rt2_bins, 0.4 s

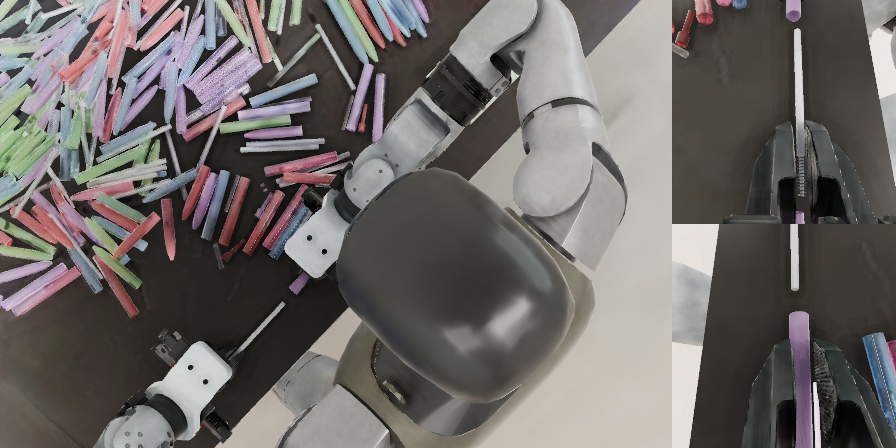R 142 40 13, -3 71 -70, 100 5 0, 10. L 135 156 15, 3 -77 -64, -100 -5 1, 5. Camera 38 99 1057, 12 -11 -99, -70 -71 0

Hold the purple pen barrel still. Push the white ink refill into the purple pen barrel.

0 128 128 128 128 128 128 245 128 124 128 128 128 129 255
